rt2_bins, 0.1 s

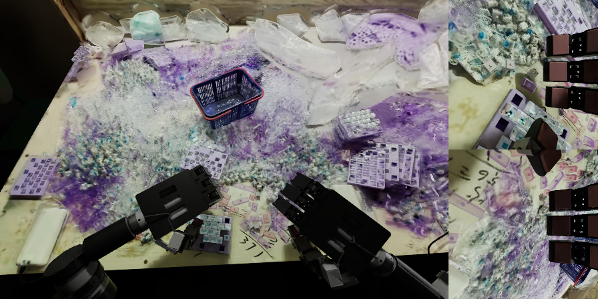R 327 -180 105, 1 85 -53, 99 5 11, 36, tips -23 92 161, -34 129 158, -38 149 132, -36 167 106. L 356 50 54, -34 -78 -53, -94 28 20, 32, tips -21 -99 156, -33 -130 148, -39 -149 123, -38 -168 97. Camera 215 1 619, 53 -3 -85, -3 -100 2

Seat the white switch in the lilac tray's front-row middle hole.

0 128 128 128 128 128 128 179 128 128 128 128 128 128 128 128 128 128 128 128 128 128 127 128 128 128 188 128 128 128 128 129 127 128 129 127 128 128 128
